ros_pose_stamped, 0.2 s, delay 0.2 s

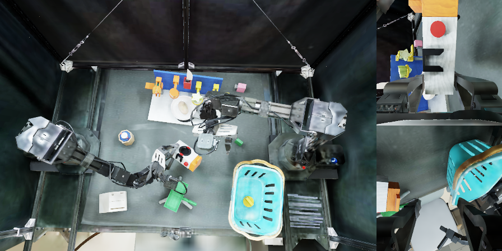R -21 -132 195, -62 -22 -76, -13 -92 37, 54. L -1 30 107, 60 -65 -46, -47 18 -87, 40. Camera -192 -20 1043, 30 0 -95, 3 -100 1
right_pose: {position: {x: -0.0208, y: -0.1321, z: 0.1951}, orientation: {x: 0.929, y: -0.126, z: -0.310, w: 0.159}}
right_gripper: {position: 0.0542}
left_pose: {position: {x: -0.0009, y: 0.0295, z: 0.1067}, orientation: {x: -0.399, y: 0.755, z: -0.502, w: 0.134}}
left_gripper: {position: 0.0399}

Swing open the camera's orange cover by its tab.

right_pose: {position: {x: 0.0115, y: -0.1096, z: 0.1910}, orientation: {x: 0.902, y: -0.210, z: -0.330, w: 0.183}}
right_gripper: {position: 0.0554}
left_pose: {position: {x: -0.0105, y: 0.0023, z: 0.1030}, orientation: {x: -0.504, y: 0.756, z: -0.418, w: 0.009}}
left_gripper: {position: 0.0000}
